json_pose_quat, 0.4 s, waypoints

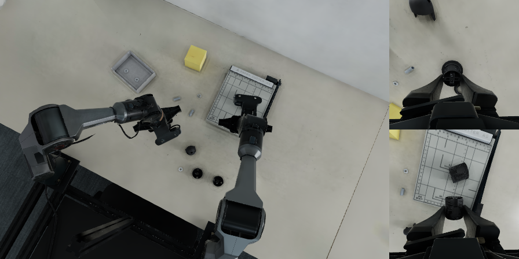R 391 -205 88, 21 6 -98, 30 -96 0, 36. L 286 48 38, 5 -4 -100, -77 63 -6, 35. Camera 130 -156 1101, 17 8 -98, 43 -90 0
{"right": {"position": [0.391, -0.205, 0.088], "rotation": [0.016, -0.983, -0.149, -0.107], "gripper": 0.036}, "left": {"position": [0.286, 0.048, 0.038], "rotation": [0.012, -0.427, 0.904, -0.028], "gripper": 0.035}}

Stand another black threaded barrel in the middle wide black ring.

{"right": {"gripper": 0.024}, "left": {"position": [0.291, 0.042, 0.039], "rotation": [0.002, -0.423, 0.906, -0.009], "gripper": 0.023}}
